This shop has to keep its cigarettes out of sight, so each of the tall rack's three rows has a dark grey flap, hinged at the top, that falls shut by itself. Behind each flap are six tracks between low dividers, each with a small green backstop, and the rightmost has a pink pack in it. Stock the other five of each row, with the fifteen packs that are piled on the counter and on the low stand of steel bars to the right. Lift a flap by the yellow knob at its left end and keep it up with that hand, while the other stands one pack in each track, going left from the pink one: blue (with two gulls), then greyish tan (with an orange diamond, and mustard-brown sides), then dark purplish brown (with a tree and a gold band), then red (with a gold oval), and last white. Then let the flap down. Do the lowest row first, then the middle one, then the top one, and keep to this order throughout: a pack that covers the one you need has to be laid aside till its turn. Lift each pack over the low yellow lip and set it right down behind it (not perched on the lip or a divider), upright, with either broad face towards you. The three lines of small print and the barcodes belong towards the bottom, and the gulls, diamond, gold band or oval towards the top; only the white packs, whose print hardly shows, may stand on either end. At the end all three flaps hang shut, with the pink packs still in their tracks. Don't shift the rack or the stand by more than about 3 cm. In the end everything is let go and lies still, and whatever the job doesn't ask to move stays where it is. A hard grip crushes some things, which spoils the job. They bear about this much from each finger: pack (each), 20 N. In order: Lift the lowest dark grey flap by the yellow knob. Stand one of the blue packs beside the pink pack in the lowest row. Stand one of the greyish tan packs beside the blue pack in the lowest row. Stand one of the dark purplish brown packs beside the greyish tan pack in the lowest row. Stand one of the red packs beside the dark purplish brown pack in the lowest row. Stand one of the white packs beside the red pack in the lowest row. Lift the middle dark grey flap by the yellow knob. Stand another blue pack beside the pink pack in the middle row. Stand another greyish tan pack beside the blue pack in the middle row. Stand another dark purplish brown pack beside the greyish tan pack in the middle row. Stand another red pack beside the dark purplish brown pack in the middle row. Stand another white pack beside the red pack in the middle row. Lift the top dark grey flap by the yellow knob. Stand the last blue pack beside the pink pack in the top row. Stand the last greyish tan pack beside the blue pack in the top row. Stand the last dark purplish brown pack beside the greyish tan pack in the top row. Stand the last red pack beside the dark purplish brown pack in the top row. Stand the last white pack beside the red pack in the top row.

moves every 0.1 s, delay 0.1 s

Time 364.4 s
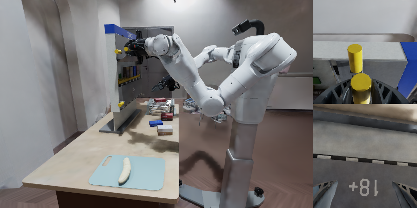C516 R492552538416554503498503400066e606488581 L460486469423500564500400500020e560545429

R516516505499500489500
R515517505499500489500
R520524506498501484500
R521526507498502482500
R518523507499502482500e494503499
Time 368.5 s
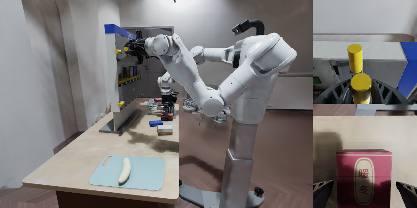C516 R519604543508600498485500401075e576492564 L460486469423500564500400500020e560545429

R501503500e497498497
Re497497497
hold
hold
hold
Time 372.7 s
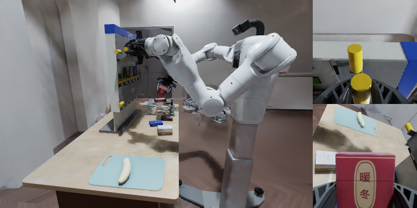C516 R507552527459554427411460520055e606485580 L460486469423500564500400500020e560545429

R485478490489516502500e515509505
R485479489489516502500
R484481489489516502500
R483480489489516502500
R481482490490516502500
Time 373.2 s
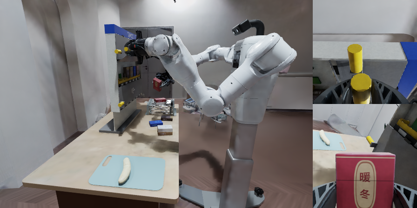C516 R498540522436537433423464553055e612488582 L460486469423500564500400500020e560545429

R480482489490516503500
R480484488490516503500
R480486487491516503500
R479487487491516503500
R479487487491515503500
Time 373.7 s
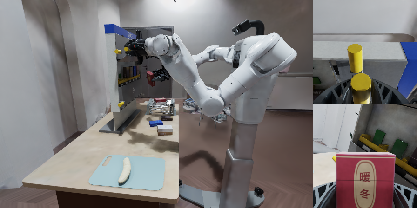C516 R487530518415521451447472580055e608488581 L460486469423500564500400500020e560545429

R479488487491515504500
R478489488492516504500e471507490
R479491487492515504500e468509488
R479492487491515504500
R480494489492516504500
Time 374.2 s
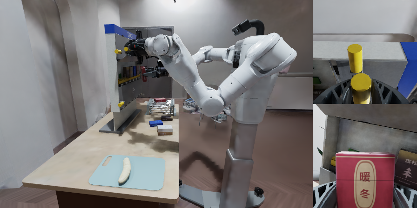C516 R475521514403506476475483595055e595490576 L460486469423500564500400500020e560545429

R480494490493516505500
R482495491493516505500
R483496492493516505500
R490500493496509502500
R492501493498507502500
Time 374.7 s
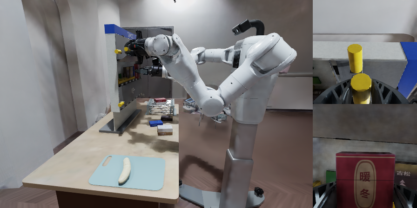C516 R466516510400495504504495600055e578493565 L460486469423500564500400500020e560545429

R490499499497510503500e483510483
R492500494498507502500e486510485
R493502498499504500500
R493502500
R492501501
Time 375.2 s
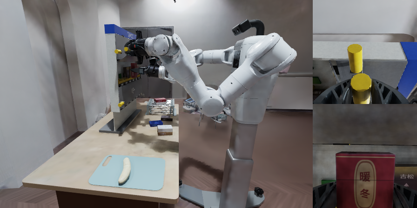C516 R462515509401492515515500599055e572496559 L460486469423500564500400500020e560545429

R493502500500501500500
R493502500
R494502499500502500500
R497502499
R499502499
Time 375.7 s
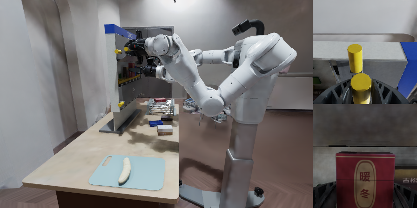C516 R458515510402491517517501599055e570497557 L460486469423500564500400500020e560545429

R500503501
R500502500
R500502500
R500502500
hold
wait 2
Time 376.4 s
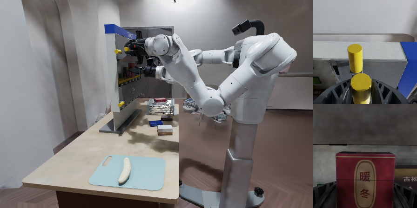C516 R458515510402491517517501599055e569497557 L460486469423500564500400500020e560545429

hold
R493501501
R486501502
R481500503
R478500503501500500500
R479500503
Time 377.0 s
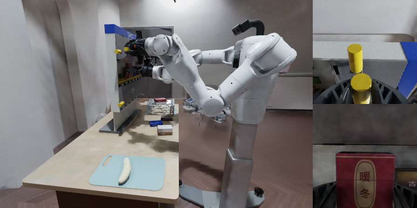C516 R453515510402491517517500598055e568497555 L460486469423500564500400500020e560545429

R481501503
R485501503
R488501502e498508496
R492503501e499508497
R495505500
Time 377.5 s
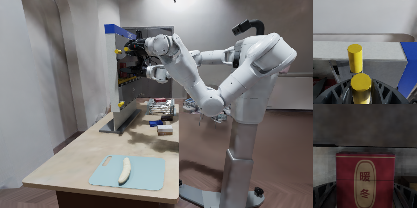C516 R444515512402491517518499598055e565499551 L460486469423500564500400500020e560545429

R498507499
R499509499
R500508499
R500507499
R500507499
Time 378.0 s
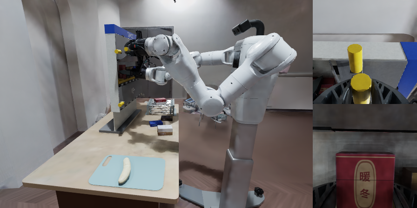C516 R443518512402491518518500598055e565501550 L460486469423500564500400500020e560545429

R500509499
R500507499
R500506498
R500506499
R501505499
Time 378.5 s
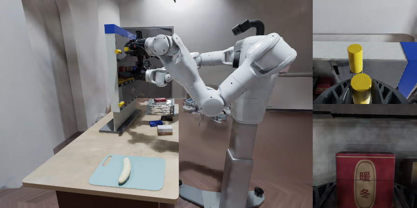C516 R443521512402491518518500598055e564502549 L460486469423500564500400500020e560545429

R500502499
hold
hold
R501501499500499500514
R501501499500499500512
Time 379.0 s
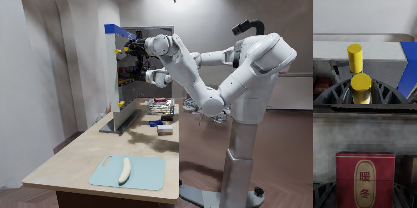C516 R443522512402491517518499598057e564502549 L460486469423500564500400500020e560545429

R500501500500500500508
hold
R510500499
R521500496
R528502495500497497500
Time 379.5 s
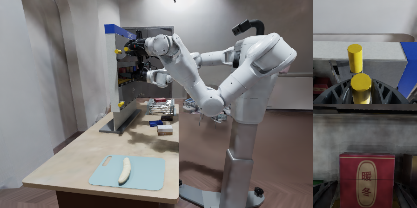C516 R446522511402491517517499598066e566502551 L460486469423500564500400500020e560545429

R531503494500495494500
R526504497502493489500
R519505496502491486500
R515503498502490485500e519491521
R514503497502490485500e518492519
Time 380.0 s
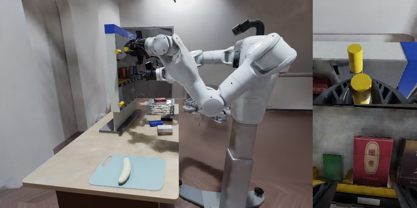C516 R458526508401510505504495600066e573497561 L460486469423500564500400500020e560545429

R515504498502491485500
R516506497502491484500
R517507496502492484500
R518508496502492484500
R520511494502492484500
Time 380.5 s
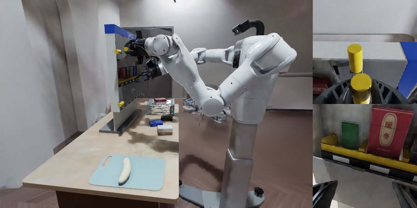C516 R467532506409540490486493599066e580492567 L460486469423500564500400500020e560545429

R520512495502493484500
R522517492502493483500
R523519492502494483500e499501499
R524521491502495483500e497504498
R524523489501496484500
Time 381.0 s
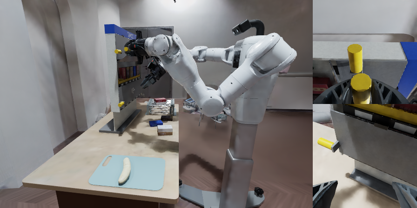C516 R478541503426565482472496596066e581489568 L460486469423500564500400500020e560545429

R516517492501498489500
R516518492502499490500
R520524490502499487500
R521525489502498487500
R520526490502500488500
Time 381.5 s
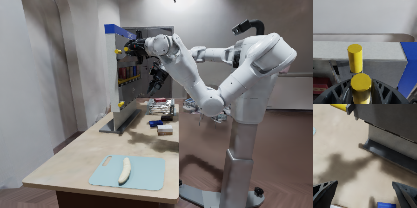C516 R490553497447582480468502595066e577490565 L460486469423500564500400500020e560545429

R521527489502501488500
R522529488503501488500
R513518492502500493500
R513519492502501493500
R517524491503504490500
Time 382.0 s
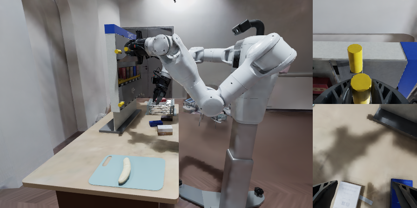C516 R498564492461591483469504595066e573491561 L460486469423500564500400500020e560545429

R522530487503504488500
R513518491502502493500
R512518492503504493500
R514521492503506491500
R515523490503505490500
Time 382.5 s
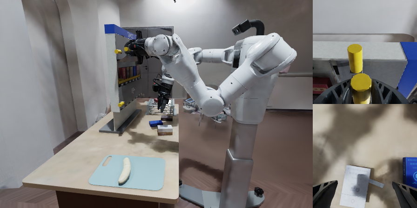C516 R507576487476597490478505597066e567494554 L460486469423500564500400500020e560545429

R508513495502504494500
R506510496503504496500
R506511497503506495500
R507512495503505495500
R505509497502503496500
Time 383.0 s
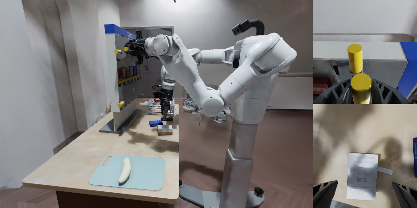C516 R511583485487599496488502599066e563496548 L460486469423500564500400500020e560545429

R504508497501502497500
R502507499
R502508499502502499500
R502508499e499511496
R503508498501501498500e500513497
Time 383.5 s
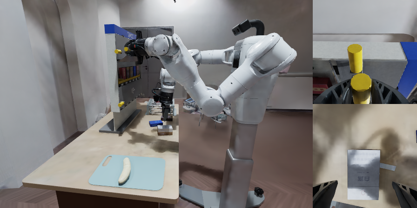C516 R512586484490599498492501600066e562497545 L460486469423500564500400500020e560545429

R503506497
R501502498
hold
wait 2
R500510500500500500510
R499521500500500500510
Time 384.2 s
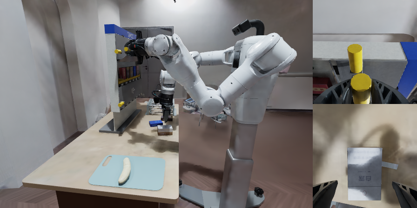C516 R513588483492600499493500600066e561501544 L460486469423500564500400500020e560545429

R501526500500500500505
R501522500
R501518499
R500515499
R500509500
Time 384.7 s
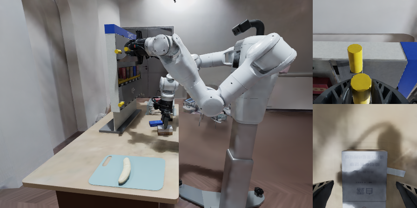C516 R513599483491600499492500600075e561506542 L460486469423500564500400500020e560545429

R500507500
R500507500
R500508500
R500508500
R500508499e501510498
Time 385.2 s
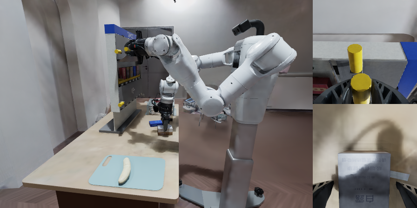C516 R512602483491600499493500600075e561508541 L460486469423500564500400500020e560545429

R500508499e502510498
R501505499
hold
hold
hold
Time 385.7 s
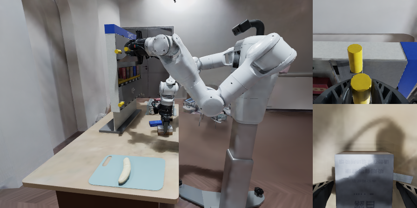C516 R512605483491600500493500600075e562511540 L460486469423500564500400500020e560545429

R500500500500499500494
R500500500500499500494
R500500500500500500488
R500500500500500500488
R500500500500500500488
R500500500500500500488
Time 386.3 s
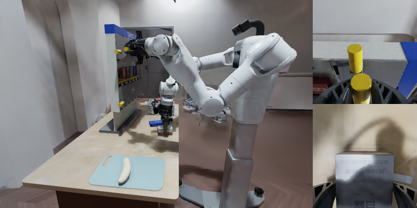C516 R512605483491600500492500600059e562511540 L460486469423500564500400500020e560545429

R500500500500500500488
R500500500500500500488
R499490500500500500494
R499479500500500500494
R493474500501503506494
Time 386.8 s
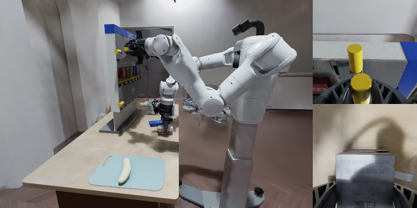C516 R513602483492600499492500600055e562510541 L460486469423500564500400500020e560545429

R489474501502506511504
R488474500503507514500
R486472500503507516500
R484468499503507517500
R481465500503507517500
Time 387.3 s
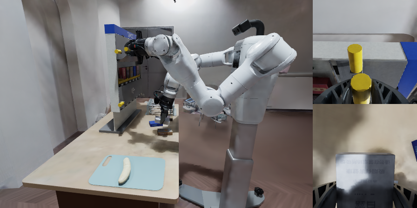C516 R507589483470595506504495600055e562505544 L460486469423500564500400500020e560545429

R478460499503506518500
R477457499503506518500
R475454498502505518500
R473452498502505518500
R472451500503504519500
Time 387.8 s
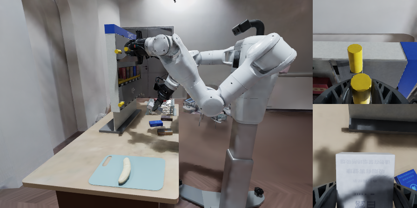C516 R495569483443581516518494598055e561498543 L460486469423500564500400500020e560545429

R471451500503503519500
R471452503503502519500e498474493
R471453504503502519500e498473493
R471454506504501520500
R472457507503501520500
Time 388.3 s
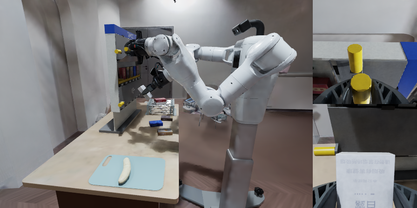C516 R480545484420556522525497597055e560488540 L460486469423500564500400500020e560545429

R474461508503500519500
R475463508503499518500
R476468508504498518500
R478471509504498519500
R481477509504498518500
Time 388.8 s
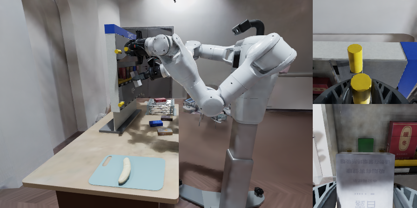C516 R467525487405523522523500597055e560484540 L460486469423500564500400500020e560545429

R483480508504497518500e500498498
R486485507503497516500
R488488506503497513500
R490494504502498507500
R492499503501500503500
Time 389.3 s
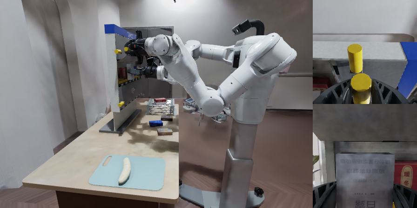C516 R459516491402495518518501598055e560484539 L460486469423500564500400500020e560545429

R492498501
R493499501501499501500
R493499502
R494499503
R497500503
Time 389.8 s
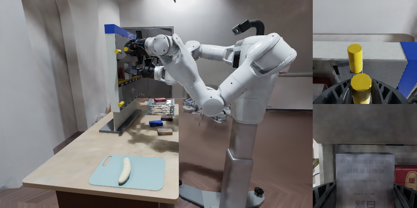C516 R456515491402492516517500599055e559485539 L460486469423500564500400500020e560545429

hold
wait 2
R492500501500500501500
R485500502
R480500503
R478500503
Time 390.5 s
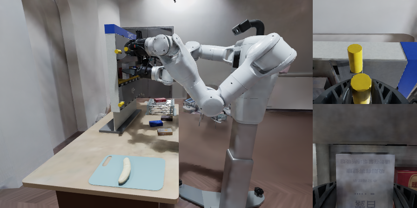C516 R451515492402491516516500599055e559486537 L460486469423500564500400500020e560545429

R479500504
R481500503
R485500503
R488501502e498510495
R492502501e498510496
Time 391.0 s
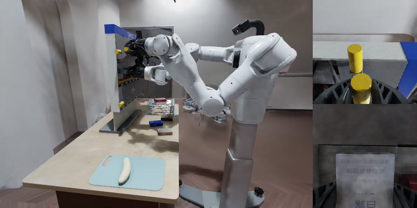C516 R442515494402491517517500599055e557489534 L460486469423500564500400500020e560545429

R495504500
R497507499
R499509499
R500506499
R500505499
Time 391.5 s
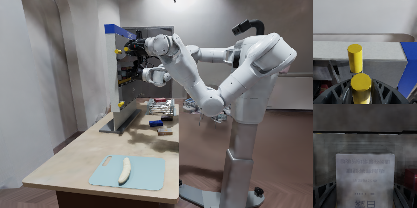C516 R440518494402491517517500599055e557493533 L460486469423500564500400500020e560545429

R500506499
R500508499
R500506499
R500505499
R500505499
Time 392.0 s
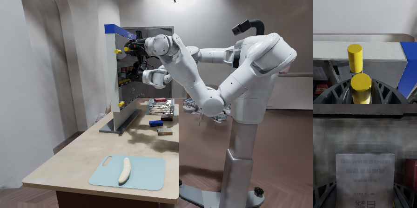C516 R440521494402491517517500599055e556494533 L460486469423500564500400500020e560545429

R500504499
hold
hold
hold
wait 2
R500500500500501500514
